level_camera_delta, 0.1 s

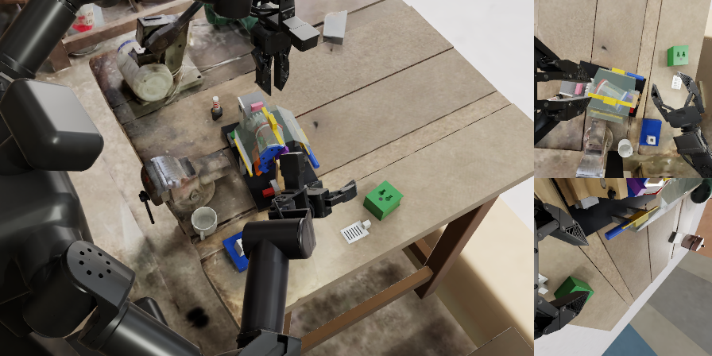R 175 1128 717, 55 51 67, 82 -49 -30, 82. L 17 975 891, 1 98 -18, -80 -10 -59, 27. Camera 1211, 0 84 55, 100 0 0

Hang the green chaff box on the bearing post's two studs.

R520506490509513510501 L500500500500500500501
